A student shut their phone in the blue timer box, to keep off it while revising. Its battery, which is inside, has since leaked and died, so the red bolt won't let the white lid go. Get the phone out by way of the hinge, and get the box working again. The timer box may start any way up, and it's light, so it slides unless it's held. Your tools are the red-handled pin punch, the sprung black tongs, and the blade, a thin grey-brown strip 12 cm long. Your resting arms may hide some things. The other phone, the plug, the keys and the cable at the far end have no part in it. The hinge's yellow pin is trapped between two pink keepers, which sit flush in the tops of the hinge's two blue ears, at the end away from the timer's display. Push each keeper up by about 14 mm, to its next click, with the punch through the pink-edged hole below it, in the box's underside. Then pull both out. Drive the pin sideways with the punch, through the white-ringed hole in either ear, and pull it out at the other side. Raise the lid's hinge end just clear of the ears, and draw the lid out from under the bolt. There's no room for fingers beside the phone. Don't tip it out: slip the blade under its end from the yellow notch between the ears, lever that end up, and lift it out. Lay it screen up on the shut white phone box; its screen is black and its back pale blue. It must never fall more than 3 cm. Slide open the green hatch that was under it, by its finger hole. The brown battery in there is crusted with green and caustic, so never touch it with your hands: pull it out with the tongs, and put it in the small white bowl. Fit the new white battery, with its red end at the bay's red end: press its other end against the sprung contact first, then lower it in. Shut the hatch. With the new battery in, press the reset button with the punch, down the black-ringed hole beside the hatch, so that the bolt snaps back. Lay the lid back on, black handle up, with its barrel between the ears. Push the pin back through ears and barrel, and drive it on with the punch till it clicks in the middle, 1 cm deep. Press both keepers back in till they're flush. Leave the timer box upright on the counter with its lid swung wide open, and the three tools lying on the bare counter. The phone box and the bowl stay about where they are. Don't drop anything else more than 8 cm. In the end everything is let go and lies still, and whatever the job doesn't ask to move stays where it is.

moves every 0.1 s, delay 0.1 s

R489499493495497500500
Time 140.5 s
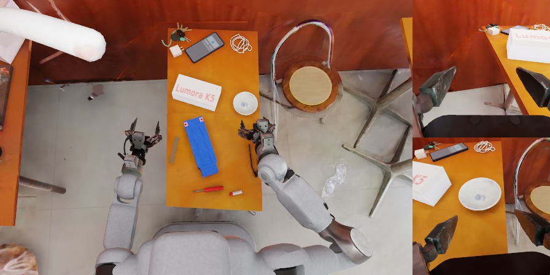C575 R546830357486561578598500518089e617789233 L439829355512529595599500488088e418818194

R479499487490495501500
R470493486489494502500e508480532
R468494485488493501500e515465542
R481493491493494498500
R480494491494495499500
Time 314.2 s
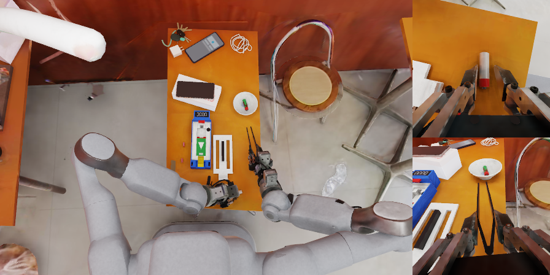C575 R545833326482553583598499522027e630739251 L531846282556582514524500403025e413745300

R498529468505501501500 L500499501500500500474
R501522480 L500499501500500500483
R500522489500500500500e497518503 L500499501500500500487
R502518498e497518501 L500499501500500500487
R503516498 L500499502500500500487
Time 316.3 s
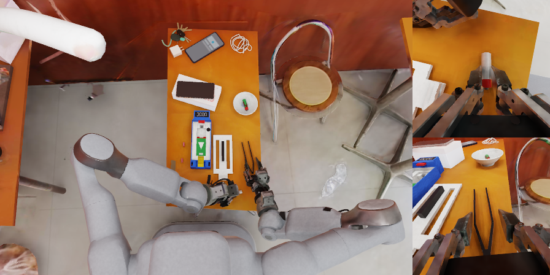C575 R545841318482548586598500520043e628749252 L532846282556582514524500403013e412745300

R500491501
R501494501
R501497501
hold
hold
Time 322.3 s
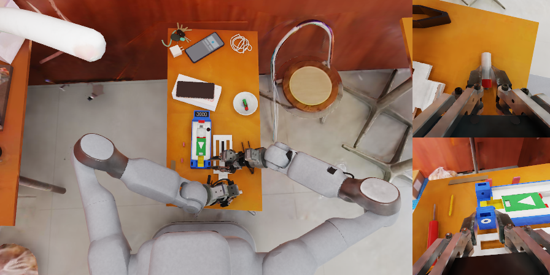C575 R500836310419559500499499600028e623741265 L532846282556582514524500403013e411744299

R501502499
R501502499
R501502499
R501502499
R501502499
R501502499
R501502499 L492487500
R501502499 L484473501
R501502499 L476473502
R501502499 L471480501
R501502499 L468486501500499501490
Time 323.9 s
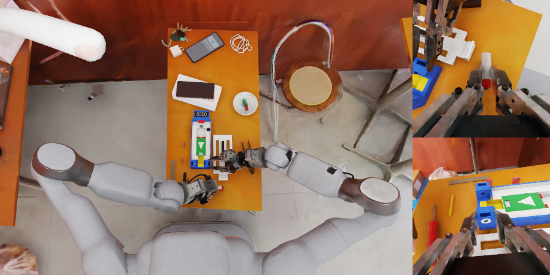C575 R500836310419559500499499600028e623741265 L508833286550584520541497409013e390730288

R501502499 L481494510498490502490
R501502499 L484495512498490502490
R501502499 L477496519497485503490
R501502499 L484496516499490501490
R501502499 L487497519498489501490
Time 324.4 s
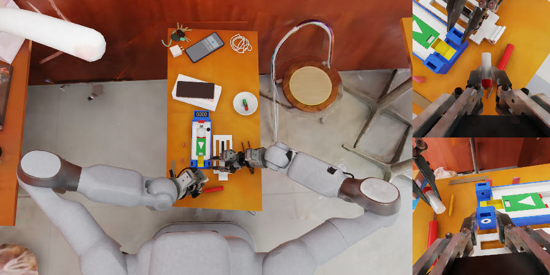C575 R500836310419559500499499600028e623741265 L497831293542587526560495420013e384728283

R501502499 L483499526496484503490e498493497
R501502499 L489498523499489502490
R501502499 L494498525499490501490
R501502499 L493500531497485502490
R501502499 L496498527499489502490
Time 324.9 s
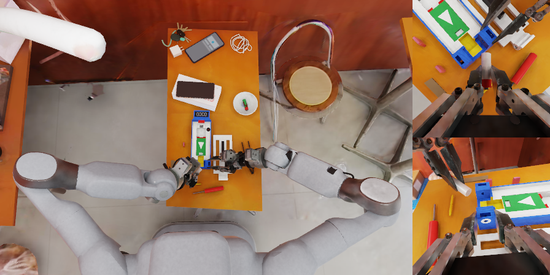C575 R500836310419559500499499600028e623741265 L490831305531590529578493438013e384726283

R501502499 L500499526499490502490
R501502499 L500501532497485503490
R501502499 L501500527499489502490
R501502499 L504500527499489502490
R501502499 L504502530496485502490
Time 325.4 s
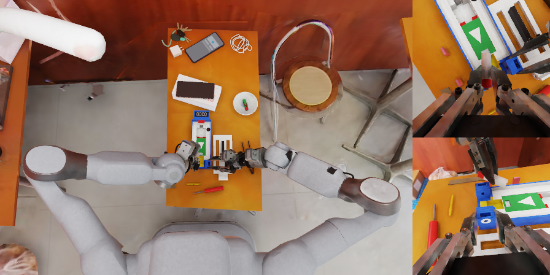C575 R500836310419559500499499600028e623741265 L489832316522593531588495454013e390726287

R501502499 L505499526499490501490e513508509
R501502499 L504501527499489502490e514512510
R501502499 L507504529496485502490
R501502499 L507501525498489501490
R501502499 L505501524499490502490
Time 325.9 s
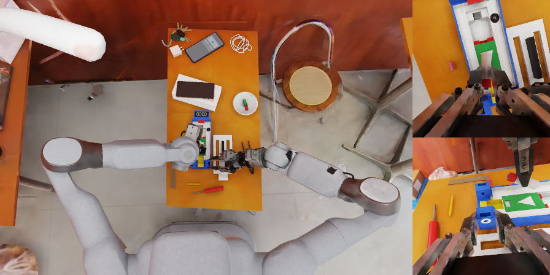C575 R500836310419559500499499600028e623741265 L491832331511595530597497477013e400730294

R501502499 L505503522497489502490e516519509
R501502499 L506502524498489501490e514522508
R501502499 L504503515498492500490
R501502499 L504504510499495501490
R501502499 L503506510500496501490
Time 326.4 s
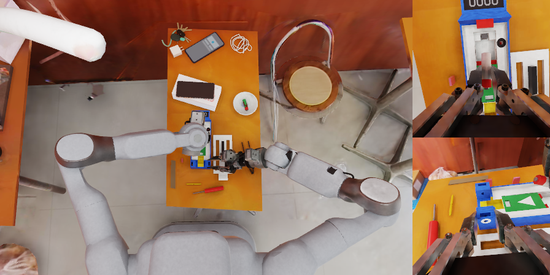C575 R500836310419559500499499600028e623741265 L493834339503596528600499492013e406736297

R501502499 L503506508499497500490e505515502
R501502499 L501505507499497500490e503517501
R501502499 L503505506499497500490
R501502499 L503504506
R501502499 L503504506500498500490
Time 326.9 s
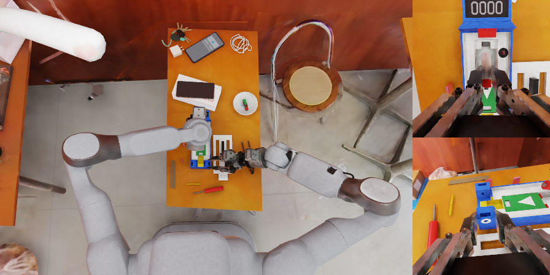C575 R500836310419559500499499600028e623741265 L493837342501596527600500496013e408740298

R501502499 L502504506499497500490
R501502499 L502503503e503508501
R501502499 Le500507500
R501502499
R501502499
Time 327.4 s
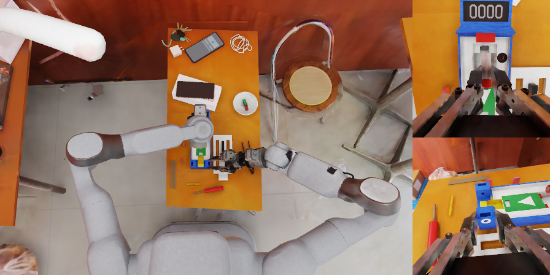C575 R500836310419559500499499600028e623741265 L494838344500597526600500499013e410743299

R501502499
R501502499
R501502499
R501502499
R501502499 L499505502
R501502499 L498510505
R501502499 L498510503
R501502499 L499507501
R501502499 L501505499
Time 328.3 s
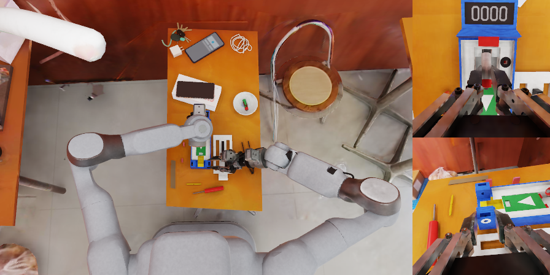C575 R500836310419559500499499600028e623741265 L493841346500596526600500499013e410744299

R501502499 L501505499e501510499
R501502499 L502505499e501510499
R501502499 L501505499
R501502499 L500502501
R501502499 L500501502
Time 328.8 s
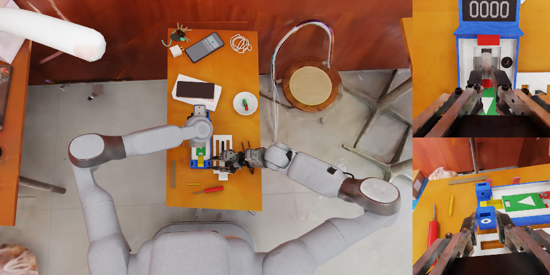C575 R500836310419559500499499600028e623741265 L493843346500597526600500499013e410747299

R501502499 L500501503
R501502499 L500500504
R501502499 L500500504
R501502499 L500500504
R501502499 L500501503505499500490
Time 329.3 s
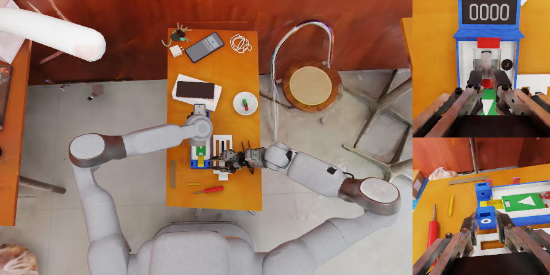C575 R500836310419559500499499600028e623741265 L493843347500597526600500499013e410747298

R501502499 L500502502509499500490
R501502498 L500504499510500500490
R501502498 L500504499510501500490
R501502498 L499504499509501500490
R501502498 L499503499509500500490
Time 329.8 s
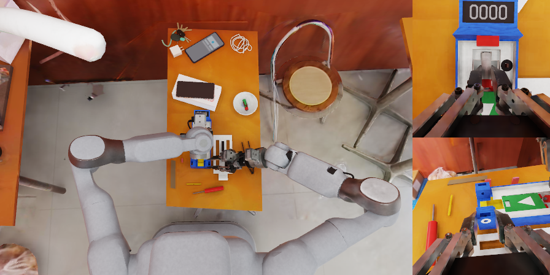C575 R500836310419558500500499600028e623741265 L494844347500591542600500499013e409749298

R501502498 L499504499510500500490
R501502498 L499504499510500500490
R501502498 L499503498507500500490
R501502498 L499503498504500500490e503495502
R501502498 L499503498503500500490e504493502
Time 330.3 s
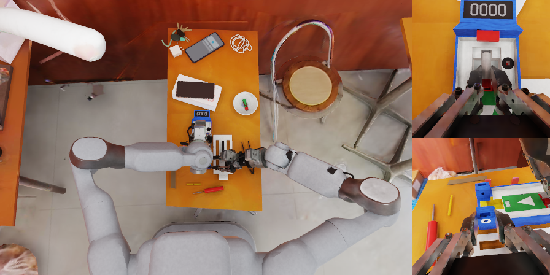C575 R500836310419558500500499600028e623741265 L494846347500584555600500500013e409751298

R501502498 L499501499504500501490
R501502498 L499501499502500500514
R501502498 L500501499500500500508
R501502498 L500501500500500500505
R501502498
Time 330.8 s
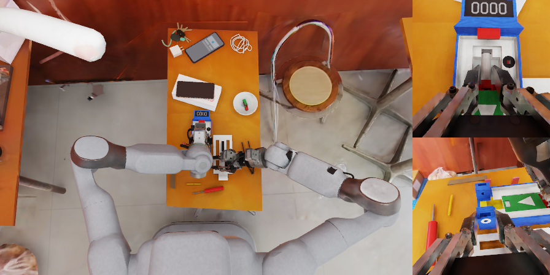C575 R500836310419558500500499600028e623741265 L494846347500582557600500500021e409749298

R501502498
R501502498
R501502498 L499493499
R501502498 L499486499
R501502498 L501480500
R501502498 L502479501
R501502498 L501487501
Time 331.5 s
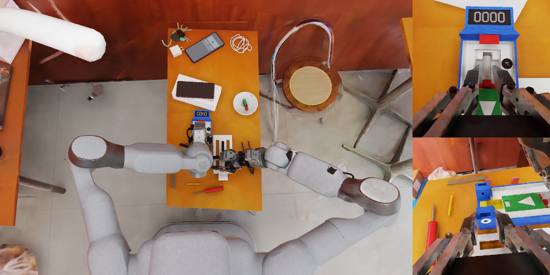C575 R500836310419558500500499600028e623741265 L493841347500582557600501500020e409747298

R501502498 L501495501e500492501
R501502498 Le501494501
R501502498
R501502498
R501502498
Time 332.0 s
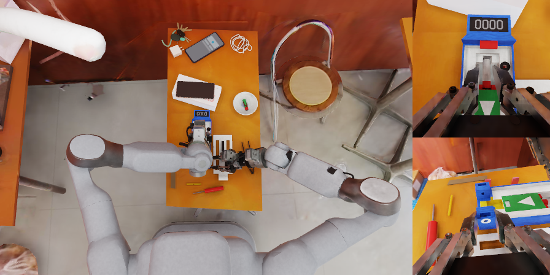C575 R500836310419558500500499600028e623741265 L493838347500582557600500500020e407743298

R501502498
R501502498
R501502498
R501502498499500499514 L499497495500506501500
R501502498499500499512 L499495491499512501500
R501501498499500499510 L496495490499515502500
R498497501 L496496491499517502500
R498496501 L496497490498518502493
R498496501 L495497491498517502493
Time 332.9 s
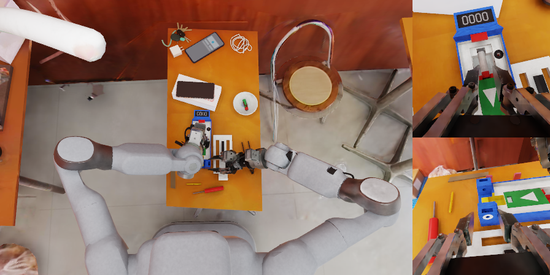C575 R501838309420560500500500600039e623741265 L494837342512583554597502474019e401739295

R498496502 L496497492499517502491
R498496502 L496498492499518502495
R498497502 L495498491498518502495
R498496502 L495498492498517502500e484492489
R498496502 L495497492499517502500e486491490
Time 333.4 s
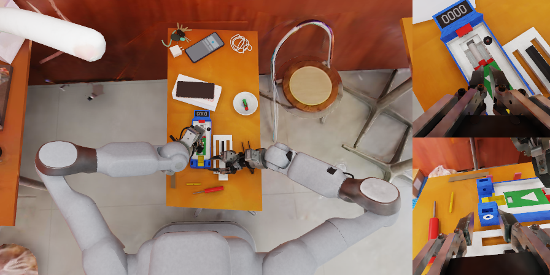C575 R501838309420560500500500600039e623741265 L493836336528586543580504440007e392731289

R498496502 L496498492499517502500
R498496502 L495498492499517502500
R498497502 L494498493499517502500
R498497501 L494498494498517503493e503473497
R498497501 L495498494498517503493e509468500
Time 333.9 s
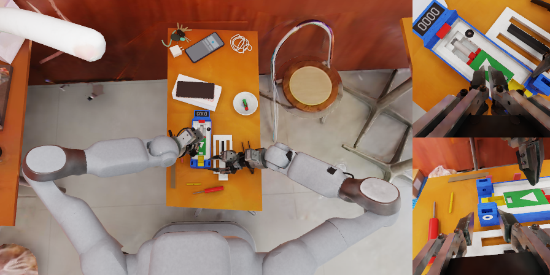C575 R501838310420560500500500600039e623741265 L493835330538588528555502417002e389725286

R499498501 L494498496500517503500
R499498501 L494499494499516502500
R499498501 L495499493499517502500e511477501
R499498501 L496499494499517502500e516475503
R499498501 L494500495499517503500
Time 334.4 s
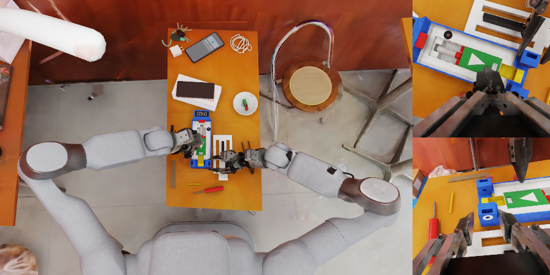C575 R501838309420560500500500600039e623741265 L492834325543590512525502403000e393714286

R499498501 L495500496499514502500
R499498501 L497499499500510502500
L498501498500508501500
L500503497500507501500
L499505496500507501500e510494504
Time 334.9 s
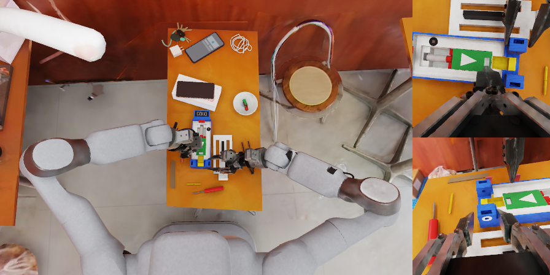C575 R501837310420560500500500600039e623741265 L491834322542591502505501400000e397709287

L500503496500506501500e509495503
L498502500
L499500502
hold
hold
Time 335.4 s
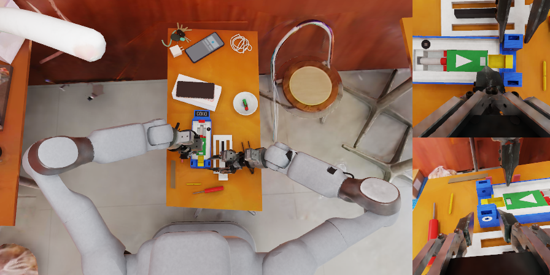C575 R501837310420560500500500600039e624740264 L491835321541591500499500400000e400708289

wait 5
R504493497 L504506501
R509486495 L507511501
R513486484501497498500 L510514499
R514489473501493497500 L510513500
R508494481500496498500 L507508500
R508498480500497497493 L503504500
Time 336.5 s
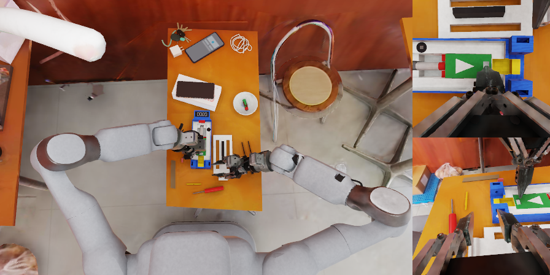C575 R505831302421561495493499600039e628738257 L494840321540591500499501400000e403711291

R509500470500494496493 L502503500
R509500467499493497495 L501504499
R508502471500495497500 L501505499
R508505474500496497500 L501505499
R501514481499495498500 L500504499
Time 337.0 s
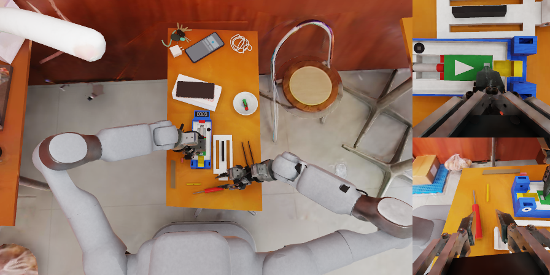C575 R510831288426566488483499599033e630737252 L495842321541591500500501400000e403712292

R496523491500496498500 L500503499
R497518496500498498500e496508511 L501502505
R501508497 L501502510
R501502501 L500501513
R502502502 L500501514
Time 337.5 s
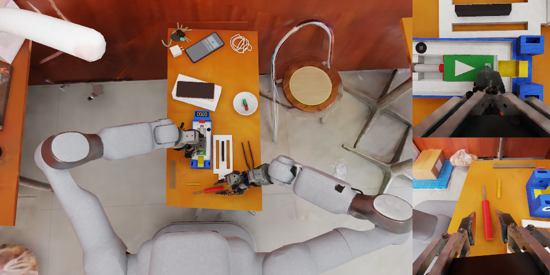C575 R508836285427567485479499598033e629739253 L495842324541591500499500400000e404713293

R502503501 L501501514
R502503501 L501501514e501508503
R502502501 L501500514e500508503
R502502501 L501500514
R502502501 L501500515
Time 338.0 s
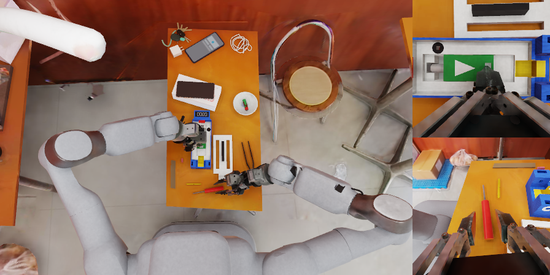C575 R508836285427567485479499598033e629739253 L494842331541591500499500400000e406715294

R502502501 L501501514
R502502501 L501500514
R502502501 L501500514
R502502501 L501500510
L501501505
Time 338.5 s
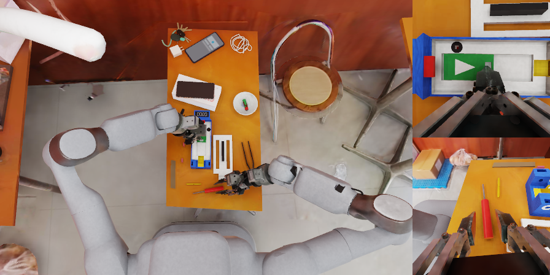C575 R509837285427567485479500598033e629739253 L494842337541591500500500400000e407717295

L501501503e498507501
L501501503e497507501
L501500501
L500499499
L500495499
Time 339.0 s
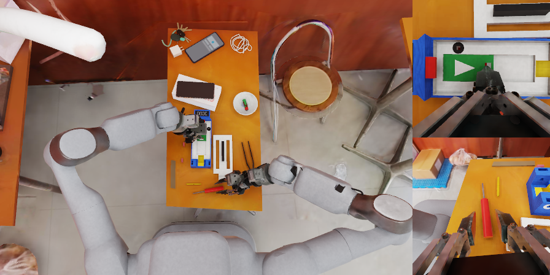C575 R509837285428567485479500598033e629739253 L495843337541591500499500400000e407718295

L501492500
L501491500
L501492499
L501492499
L501492499
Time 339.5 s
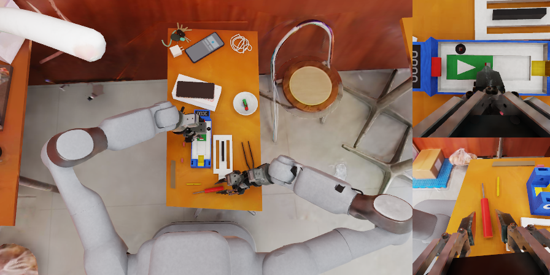C575 R509837285428567485479500598033e629739253 L495839338541591500499501400000e406716295

L500493499
L500497499
hold
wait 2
R495508499 L494494492499500496514
R490516499 L486488485499500493508
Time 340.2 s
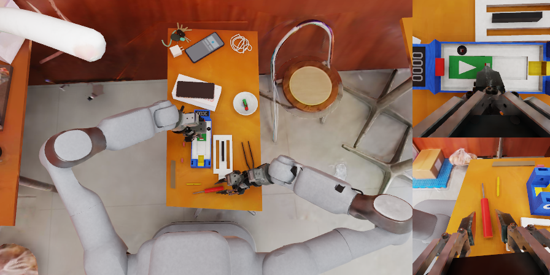C575 R508838286427567486480499598033e628739255 L494836336543590500499500400001e402715292

R487520496 L478488480499500490519
R486521495 L477490475499501487514
R490515496 L482496480499500491511
R495507496 L483496480499500492520
R498502499 L481492477500501488517
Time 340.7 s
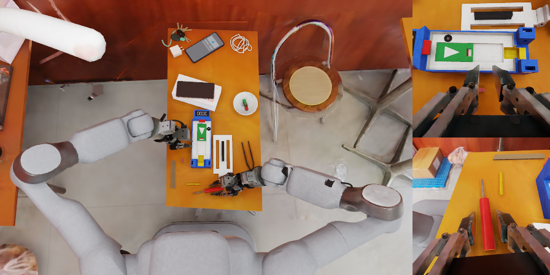C575 R503846284428567485480500598033e625742261 L485831327559581499498500400025e384717280

L481496483499499491512e468514473
R499501500500500500467 L483497482499499492506e471515473
R499501500500500500467 L484493480500501489500
R499500500500500500477 L482496481499500490500
R499500500500500500485 L490499488499499495500
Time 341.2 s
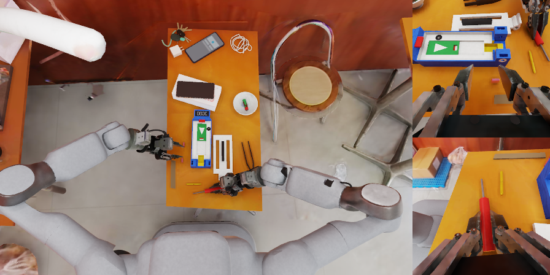C575 R503846284427567485480500598015e625743262 L475828318573568500499501400039e371722266

R499500500500500500485 L492499490499500496500
R499500500500500500485 L492497490500501495500
L489500491500500496500
L492500492499499496500
L494500493499500497500
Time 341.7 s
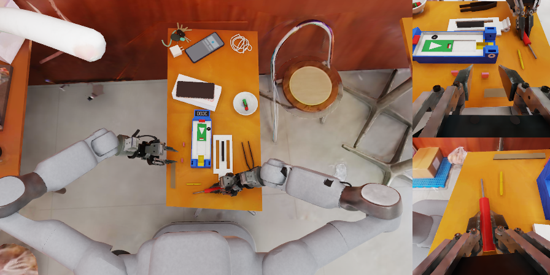C575 R503846284427567485480499598016e625743262 L471826314578563500499501400039e366725259

L495500493500500497500
L495499495
L494500494499500498500
L495499494499500497500
L496500497e496506493
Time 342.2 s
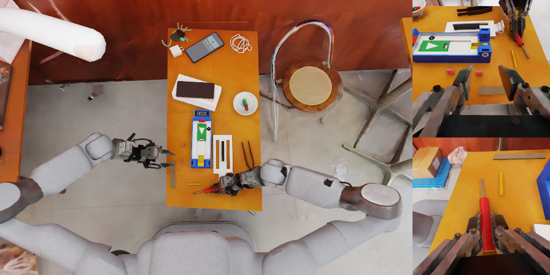C575 R503846284427567485480499598016e625743262 L469826311581559499499500400039e363726255

L498501498
L501500500
hold
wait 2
R500489502501500499490
R500479504503499499490
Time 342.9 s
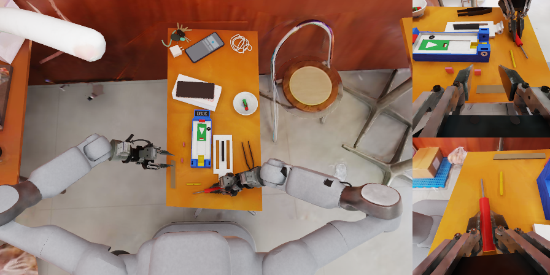C575 R503846284428568485480500598016e625742262 L468826310581558499499500400039e362727254

R498471516509497498490
R499471526514496496490
R497473532516495497490
R497477533515495496490
R498485524510497497490
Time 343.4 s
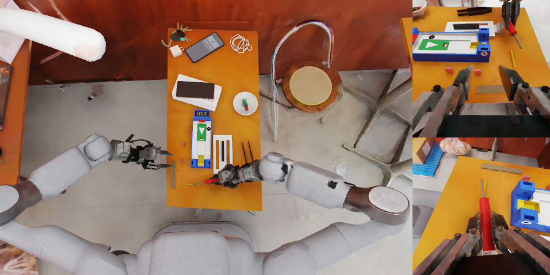C575 R503835295433574495474483595016e626738260 L468826310581558499499500400039e362727254

R496485525511496498490
R498487531513496496490
R497487526511497497490
R498488527511497497490e497500505
R499488533513496496490e496500507
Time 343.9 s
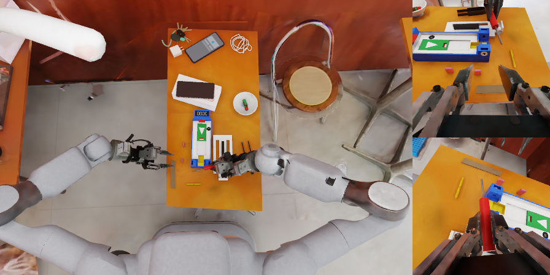C575 R502829309439579507466465587016e624735264 L468826310581558499499500400039e362727254

R497489526510497498490
R498490526510497497490
R499489533513496496490
R498489528511497497490
R498489527511497497490
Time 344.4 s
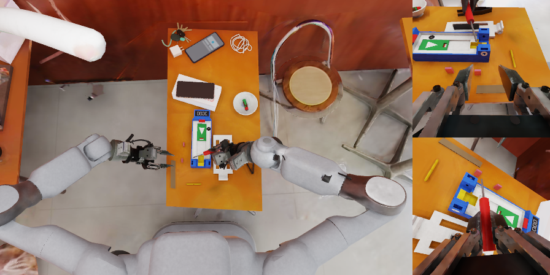C575 R501825323442580519458451577016e621734268 L468826310581558499499500400039e362727254

R499488532513496496490
R499489527510497497490
R499489526510497497490
R499489528511497497490
R498490526510497497490
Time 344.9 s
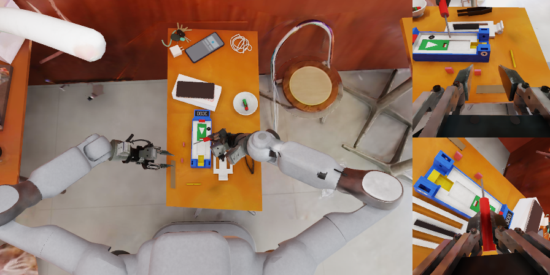C575 R501821336446578532451440563016e619732272 L468826310581558499499500400039e362727254

R499494515506498498490
R499494512504498499490
R500495514505498498490
R500495514505499498490e498503503
R500496511504499499490e499504501
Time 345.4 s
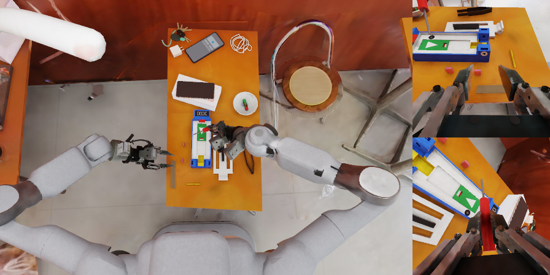C575 R500818344448576538447436555016e617731274 L468826310581558499499500400039e362727254

R499496509504499500490
R499496508503499499490
R499497507503499499490
R500496509503499499490
R500496508503499499490
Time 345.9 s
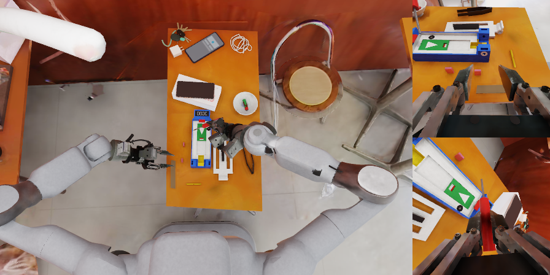C575 R500817347448575541445434551016e616731275 L468826310581558499499500400039e362727254

R500497505514482490490
R500498502524465480490
R501500500527461477490
R501499501527461477490
R502501499526461477490
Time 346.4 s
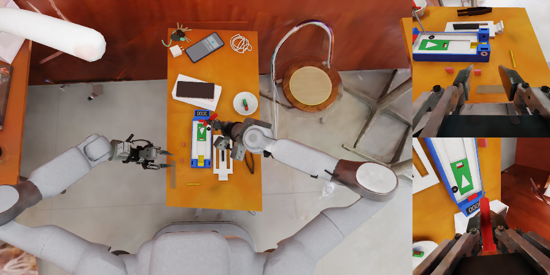C575 R500817349448574543417445493016e615727277 L468826310581558499499500400039e362727254

R501500500527461477490e498492501
R503501500527461477490e498493501
R501500499526461477490
R502500500514479487490
R502500501503496497490
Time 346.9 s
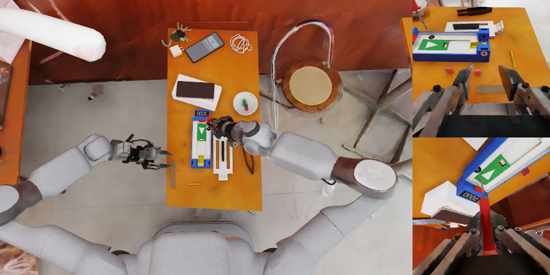C575 R500817348447574542437499422016e613722278 L468826310581558499499500400039e362727254

R503500501
R502500501
R502499502
R502499502
R502500501
R502500501
R502505502
R502509502
R503511501
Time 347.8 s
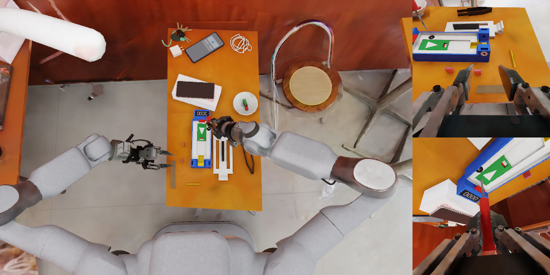C575 R500818348447574542439500421016e612721278 L468826310581558499499500400039e362727254

R503507501
R502506502
R501507502
R502508502
R503508502
